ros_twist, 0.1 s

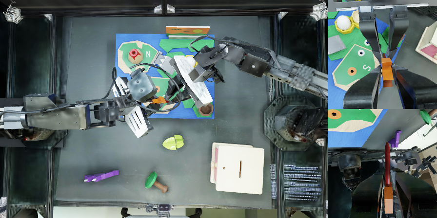R 65 -15 222, -48 55 -69, -85 -47 21, 6. L 57 15 256, 20 -69 -70, -85 -47 22, 11. Camera 6 -14 861, 5 2 -100, 0 -100 -2

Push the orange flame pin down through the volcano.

right_twist: {linear: {x: 0.001, y: 0.000, z: 0.011}, angular: {x: 0.03, y: 0.01, z: -0.03}}
right_gripper: {position: 0.023}
left_twist: {linear: {x: 0.000, y: -0.001, z: -0.008}, angular: {x: 0.03, y: 0.00, z: 0.00}}
left_gripper: {position: 0.000}
